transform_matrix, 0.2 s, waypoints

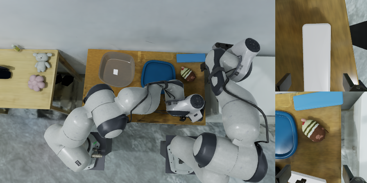R 438 -413 253, 0 14 -99, -3 -99 -14, 88. L 235 -300 62, -1 -2 -100, -98 20 1, 88. Camera 69 -19 1358, 21 0 -98, 4 -100 0
right matrix: 1.000 -0.028 -0.001 0.438 -0.028 -0.990 0.137 -0.413 -0.005 -0.137 -0.991 0.253; gripper: 0.088
left matrix: -0.204 -0.979 -0.010 0.235 -0.979 0.204 -0.015 -0.300 0.017 0.007 -1.000 0.062; gripper: 0.088

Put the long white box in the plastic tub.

right matrix: 1.000 -0.023 -0.002 0.439 -0.023 -0.990 0.139 -0.413 -0.006 -0.139 -0.990 0.252
left matrix: -0.222 -0.975 0.005 0.237 -0.975 0.222 0.001 -0.299 -0.002 -0.004 -1.000 0.059
